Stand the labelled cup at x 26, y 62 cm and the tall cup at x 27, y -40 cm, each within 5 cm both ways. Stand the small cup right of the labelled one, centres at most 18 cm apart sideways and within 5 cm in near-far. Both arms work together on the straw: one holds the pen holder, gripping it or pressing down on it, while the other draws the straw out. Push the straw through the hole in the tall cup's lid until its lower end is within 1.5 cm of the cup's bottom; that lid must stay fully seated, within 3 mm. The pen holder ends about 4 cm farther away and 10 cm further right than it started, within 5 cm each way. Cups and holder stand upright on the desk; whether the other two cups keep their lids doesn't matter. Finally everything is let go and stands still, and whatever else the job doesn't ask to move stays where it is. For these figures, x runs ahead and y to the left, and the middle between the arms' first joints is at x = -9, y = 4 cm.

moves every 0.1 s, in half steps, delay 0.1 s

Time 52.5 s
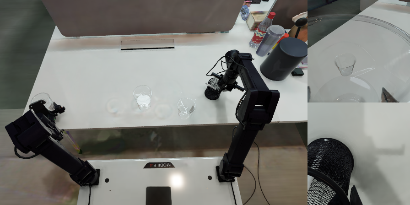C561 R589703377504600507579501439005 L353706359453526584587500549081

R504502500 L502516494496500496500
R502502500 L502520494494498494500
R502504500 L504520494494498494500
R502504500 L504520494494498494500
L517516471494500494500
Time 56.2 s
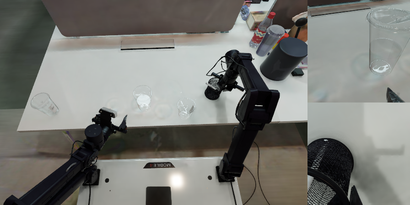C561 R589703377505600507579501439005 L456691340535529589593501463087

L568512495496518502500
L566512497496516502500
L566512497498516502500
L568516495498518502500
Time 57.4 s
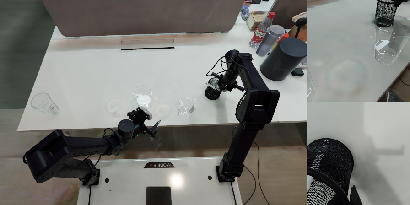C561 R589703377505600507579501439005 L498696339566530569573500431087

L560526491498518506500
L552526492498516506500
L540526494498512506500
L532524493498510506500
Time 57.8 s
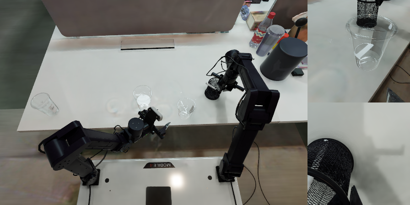C561 R589703377505600507579501439005 L510698338573530562565500424087

L526522493498510506500
L518522495496508506500
L514522495496506506500
L512522495498506506500
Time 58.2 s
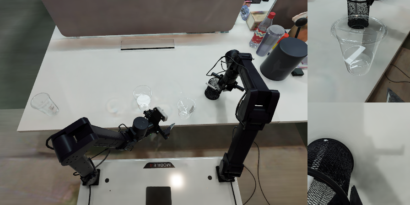C561 R589703377505600507579501439005 L515699337576530558561499420087

L510522494498506506500
L512520495498504506500
L512520495498504506500
L504520496498502506500
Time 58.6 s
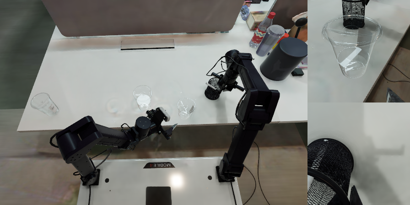C561 R589703377505600507579501439005 L519700337578530555558499419087

L498518498498502506500
L496516496496502506500
L496518496496502506500
L494520498496500508500
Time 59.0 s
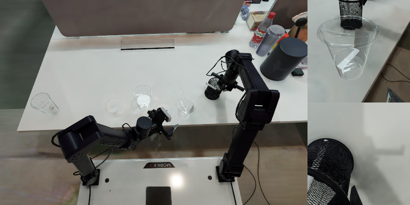C561 R589703377505600507579501439005 L520700337578530554557499418087

L494518498498500506500
L494520498498500506500
L494518498498500506500
L492520498496500508500
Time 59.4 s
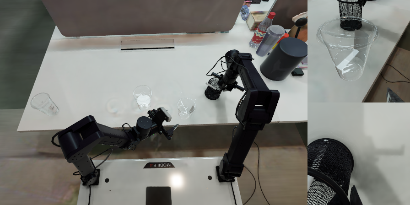C561 R589703377505600507579501439005 L520700337579529554557499418087

L492520498496500508500
L492520498496500508500
L494518498498500506500
L494518498498500506500
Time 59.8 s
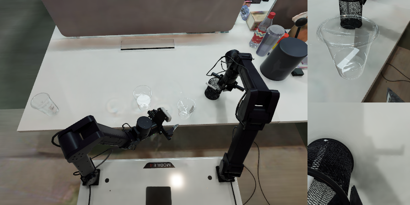C561 R589703377505600507579501439005 L520700337578530554557499418087

L494516498498500506500
L494518498496500508500
L494518498496500508500
L494518498498500506500
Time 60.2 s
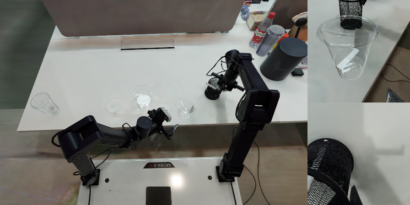C561 R589703377505600507579501439005 L520700337578530554557499418087

L492518498498500506500
L492518498498500506500
L492520496496500508500
L494520496496500506500
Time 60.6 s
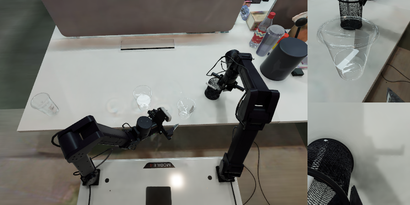C561 R589703378505600507579501439005 L520700337578530554557499418087

L492520496496500508500
L510526510498500504500
L527534525500500502500
L542534538
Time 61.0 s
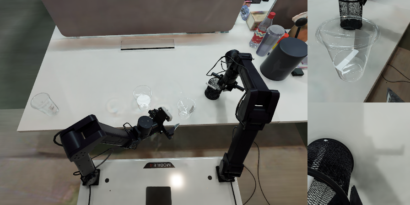C561 R589703378505600507579501439005 L522701339578530554557499418087

L548532542502500500500
L533528530
L531528527
L542524534500500502500
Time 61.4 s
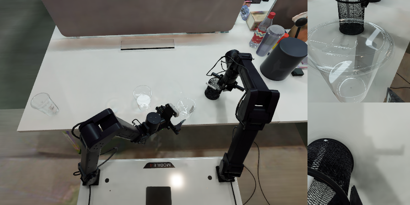C561 R589703378505600507579501439005 L530704346579527555557499418087

L527528521
L519528515496500508500
L525524519496500508500
L515526513496500508500
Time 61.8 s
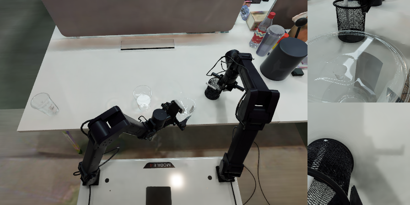C561 R589703378505600507579501439005 L538705351579524556557499418087

L500528502496500508465
L494524498496500508465
L494522498496500508479
L494522498496500508480
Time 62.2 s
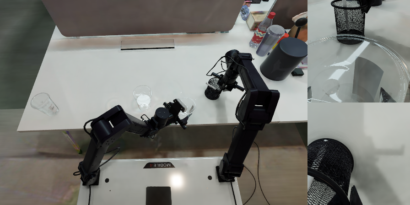C561 R589703378505600507579501439005 L539706352580525555557499418073

L494522498496500508480
L494522498496500508480
L494510498496500508490
L492494498496500506490
L494474498498500506490
L496454500
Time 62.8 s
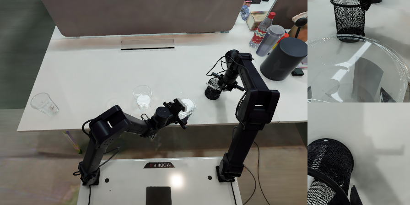C561 R589703378505600507579500439005 L539705352579529554557499418073

L500458502
L502472502
L500490502
L500488502
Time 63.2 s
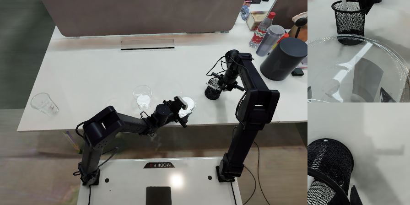C561 R589703378505600507579500439005 L538701352578530554557500418073

L502486502
L502488502
L502486502
L502486502
L502486502
L502486502
L502486502
L502488502
L502490502
L500492502
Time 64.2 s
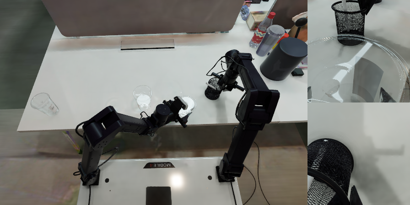C561 R589703378505600507579500439005 L539701352579530554557500418073

L500492500
L500494502
L500494502
L500496502
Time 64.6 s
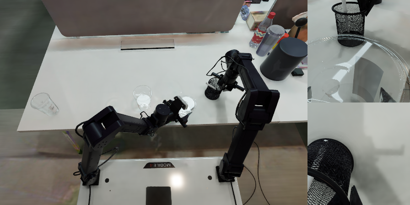C561 R589703378505600507579500439005 L539700352579529554557500418073

hold
L500496502
L500496502
L500496502
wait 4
L475494487500492500490
L447490474500486500490
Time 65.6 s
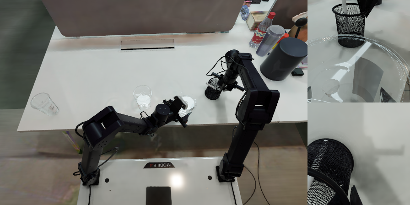C561 R589703378505600507579500439005 L538700352578529555557500418073

L447488476500486498490
L447490476498486498490
L439492473498484500490
L437492473498484500490
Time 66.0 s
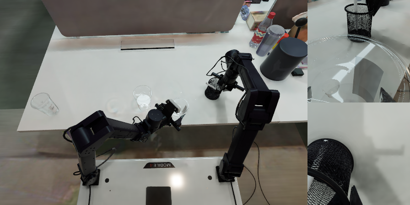C561 R589703378505600507579500439005 L527697346574528561564501423073

L433492475500482500490
L429494477498482500490
L433496481498482500490
L431500483498482500490
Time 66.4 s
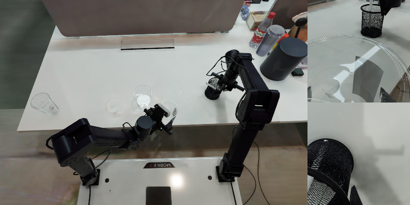C561 R589703378505600507579500439005 L514694342567527569572501430073

L427506483498482502490
L429506487498482502490
L426506491496482502490
L422508494496480502490
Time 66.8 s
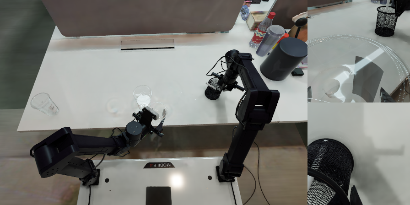C561 R589703378505600507579500439005 L501692338560526576579501438073

L424510496496480504490
L424514500496482504490
L422516502496482504490
L426518505496482504490
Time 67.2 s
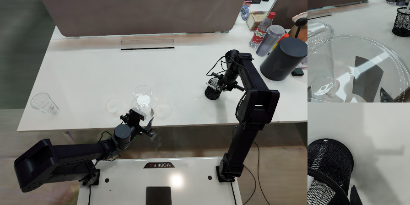C561 R589703378505600507579500439005 L487691338550525583585500448073

L428518509496482504490
L425520513496482504490
L429520513496484504490
L431520515496486504490
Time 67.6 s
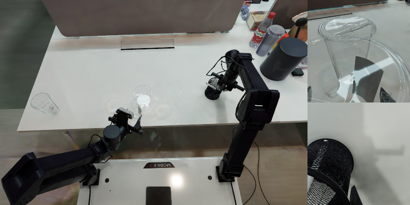C561 R589703378505600507579500439005 L472691341540525588591500459073

L431522517496486504490
L435522517494488504490
L435520517494488504490
L431520517496488502490
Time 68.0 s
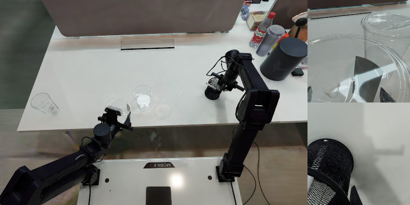C561 R589703378505600507579500439005 L458692345530526592595500469073

L435522515496488502490
L437518515496490502490
L435512517498490502490
L437514515498490502490
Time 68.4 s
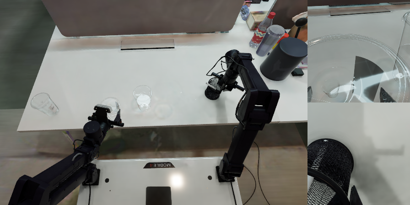C561 R589703378505600507579500439005 L444695348520527594598500479073

L437516515498490500490
L435514517498488500490
L439510515498490500490
L437510515498490500490
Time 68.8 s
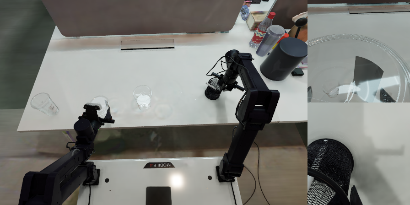C561 R589703378505600507579500439005 L431697351511528596599500489073

L433508517500490500490
L437506515500490500490
L437504515500492500490
L433506515500492500490
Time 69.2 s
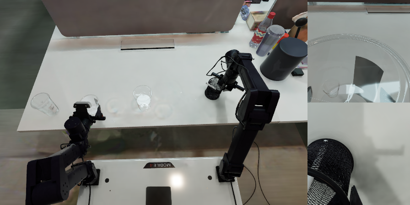C561 R589703378505600507579500439005 L417698354502528596600499498073

L435508515500492500490
L437508515500490500490
L435510515500490498490
L437510513500490498490
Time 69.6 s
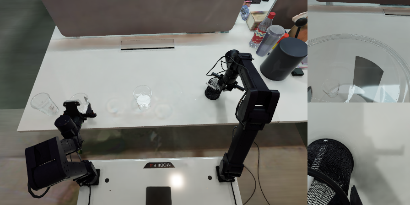C561 R589703378505600507579500439005 L403699357494528596600499506073

L449516510500494500490
L462522508500496500490
L472522507498498498490
L478516505500498498490
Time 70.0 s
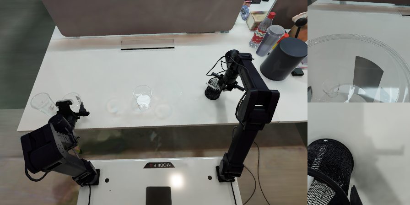C561 R589703378505600507579500439005 L393702359488527595599499512073

L486514503
L496518502
L500520500
L502522500
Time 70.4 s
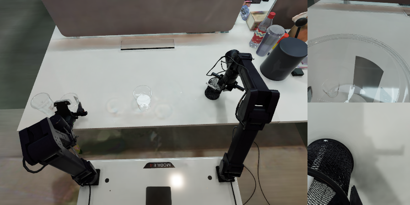C561 R589703378505600507579500439005 L390704360487527595599499514073

L502522498
L502522498
L502520498
L504516498
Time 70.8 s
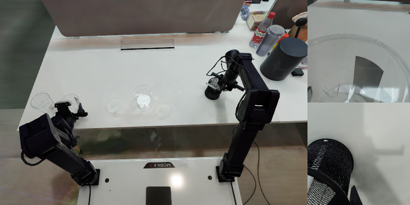C561 R589703378505600507579500439005 L389706360487526596599499514073

L504516496
L504516496494500498490
L506516496494500498490
L504516496494500496490
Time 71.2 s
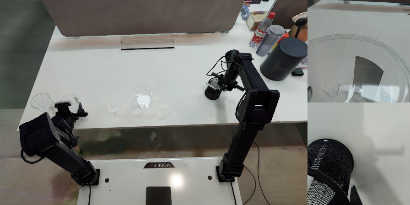C561 R589703378505600507579500439005 L389706361487525596599500513073

L504516494494500496490
L504516494494500496490
L504516494494500496490
L504516494494500496490
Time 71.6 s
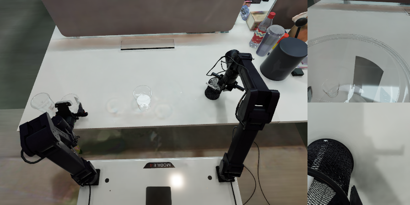C561 R589703378505600507579500439005 L389706361487525596599500513073

L504516494494500496490
L504516494494500496490
L504516496494500496490
L504516496494500496490
L504516496496500496516
L504516494494500496516
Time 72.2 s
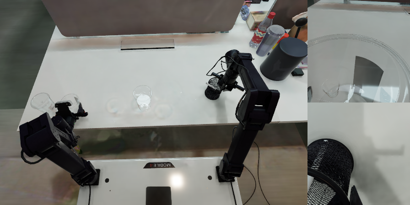C561 R589703378505600507579500439005 L389706361487525596599500514074

L504516494494500496512
L504518494494500496500
L504520494494500496500
L504520494494500496500
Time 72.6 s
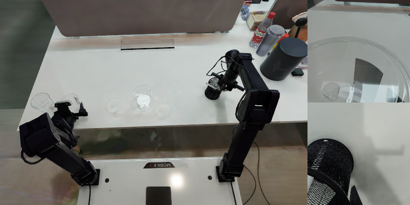C561 R589703378505600507579500439005 L389705361487524596599500514087

L504520494492500496500
L510516466492500494500
L513512439492500494500
L524504425492502496500
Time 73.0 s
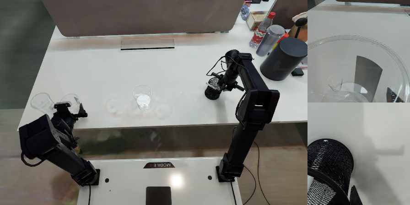C561 R589703378505600507579500439005 L389704357486524596599501514087

L529500425490506496500
L531504431488506493500
L543504440482508491500
L555500446478512491500
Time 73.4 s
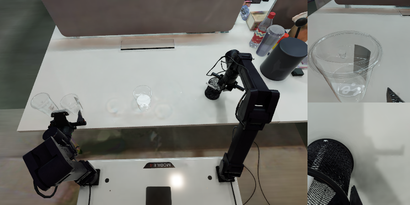C561 R589703378505600507579500439005 L393698345487524596599503513087

L558508449476512489500
L569502443473514487500
L579488438470516489500
L583496446473516487500
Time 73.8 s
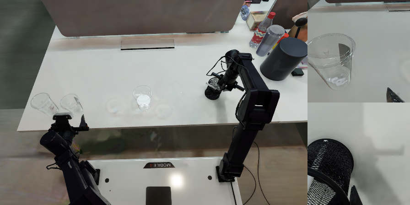C561 R589703378505600507579500439005 L403690336493530595600506506087

L582508458475514487500
L572506467478512489500
L567500477482510491500
L571502485486510491500
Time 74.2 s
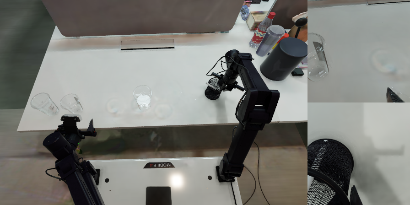C561 R589703378505600507579500439005 L417685329503538593600506494087

L567502489488508491500
L562502493488506493500
L564502499490506496500
L560502503492504496500
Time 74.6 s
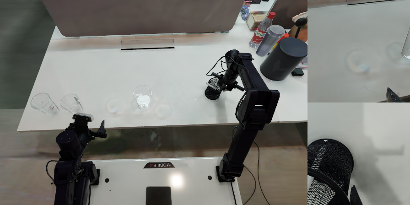C561 R589703378505600507579500439005 L433682328514540591598504483087

L558500509494502498500
L562498511498504498500
L559498513500504500500
L559498515500504500500
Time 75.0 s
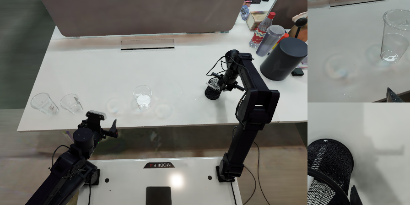C561 R589703378505600507579500439005 L446681329521540589597503475087

L563498517500506500500
L563498517502506500500
L565498519502508500500
L567498521504508500500
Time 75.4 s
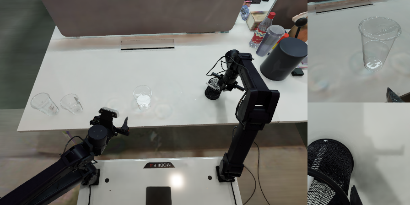C561 R589703378505600507579500439005 L459679332527538589595503469087

L567498521504508500500
L567498521504508500500
L569498521504510502500
L567500521504510502500
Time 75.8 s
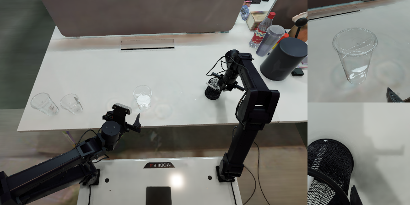C561 R589703378505600507579500439005 L473678336534534588593503463087

L567502521504510502460
L571504521504512502460
L569504519504512502463
L571504517504512502482
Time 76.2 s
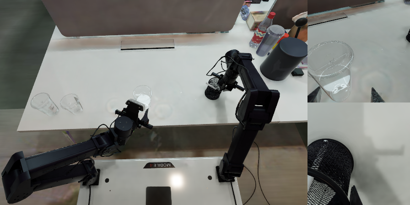C561 R589703378505600507579500439005 L486677341540531586590504457048

L573506519504512504494
L569508517502514504500
L569508517502514504500
L573510517502514504500
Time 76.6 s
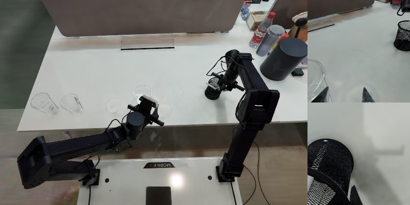C561 R589703378505600507579500439005 L500676345547528584587505450037

L571512517502512504500
L571512517502512504500
L573514519502514504500
L569516517500514504500
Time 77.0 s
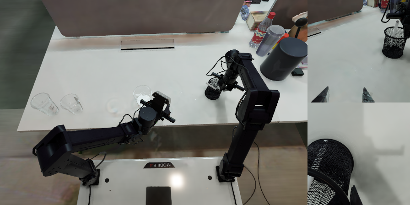C561 R589703378505600507579500439005 L514675349553525581582507444037

L569516517500514506500
L573516517500514506500
L571518515500514506500
L569522515500514506500
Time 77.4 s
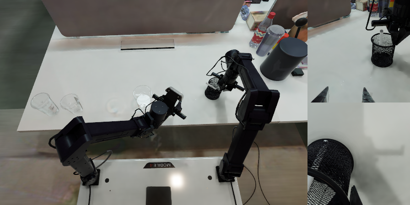C561 R589703378505600507579500439005 L528675354559524577578508438037

L571522517500514506500
L571522517498514506500
L569524515498514506500
L563528513498512508500
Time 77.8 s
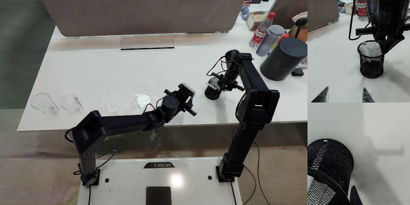C561 R589703378505600507579500439005 L541675358566522572572509432037

L556530511496510508500
L546528508496510508500
L536528506496508508500
L530528503496506508500
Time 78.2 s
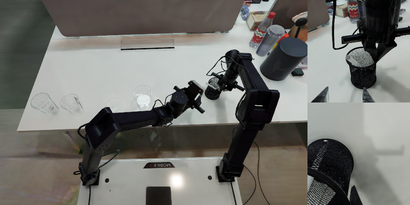C561 R589703378505600507579500439005 L551676361570522568568509428037

L524528503496506508500
L520526501498506508500
L518526499498504508500
L516526501496504508500
